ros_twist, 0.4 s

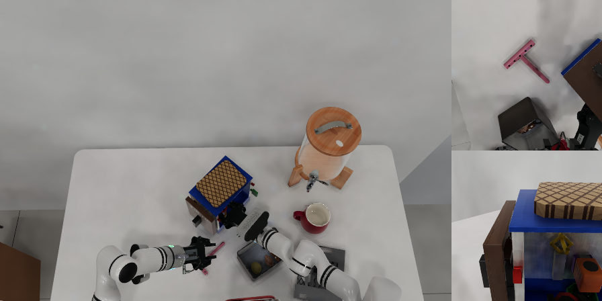R 454 37 83, 63 60 -49, 70 -72 1, 30. L 302 81 175, 22 -60 -77, 96 0 27, 27. Camera 55 46 1328, 44 -2 -90, -7 -100 -1

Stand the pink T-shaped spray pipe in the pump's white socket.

right_twist: {linear: {x: -0.067, y: -0.065, z: 0.034}, angular: {x: -0.01, y: 0.00, z: 0.01}}
right_gripper: {position: 0.041}
left_twist: {linear: {x: -0.002, y: 0.055, z: -0.092}, angular: {x: 0.86, y: -0.02, z: -0.90}}
left_gripper: {position: 0.023}
